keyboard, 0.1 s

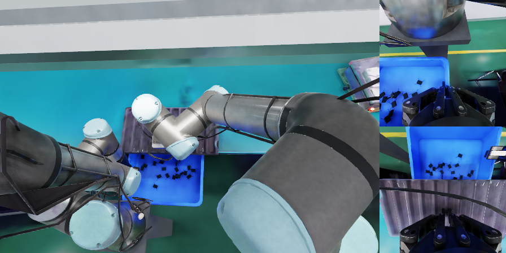R -158 841 348, 1 98 21, -100 0 4, 12. L -329 939 172, 5 94 -35, -100 7 5, 5. Camera 867, -9 92 39, 100 9 0

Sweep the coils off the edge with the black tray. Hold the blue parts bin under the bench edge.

R> x12 L> x5
